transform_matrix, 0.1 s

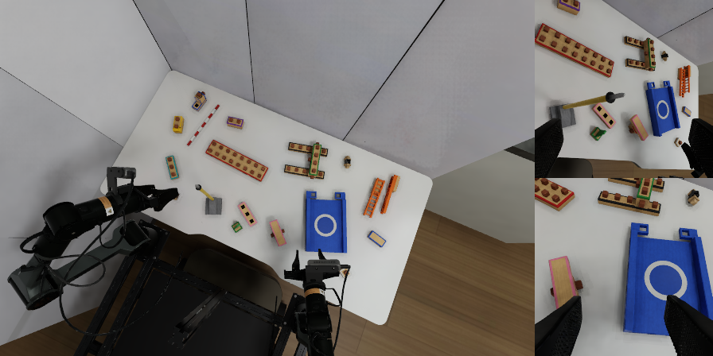R 184 -225 177, 69 33 -64, 46 -89 4, 63. L 165 217 388, 63 -39 -68, 15 -79 59, 98. Camera 153 -96 1151, 20 10 -97, 42 -91 0
right matrix: 0.555 0.457 0.695 0.184 0.323 -0.888 0.326 -0.225 0.766 0.044 -0.641 0.177; gripper: 0.063
left matrix: 0.765 0.147 0.627 0.165 0.469 -0.794 -0.386 0.217 0.441 0.590 -0.676 0.388; gripper: 0.098

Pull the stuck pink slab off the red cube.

right matrix: 0.510 0.626 0.590 0.176 0.437 -0.779 0.449 -0.179 0.741 0.029 -0.671 0.136; gripper: 0.058
left matrix: 0.829 0.272 0.489 0.196 0.518 -0.702 -0.489 0.156 0.210 0.659 -0.722 0.404; gripper: 0.093
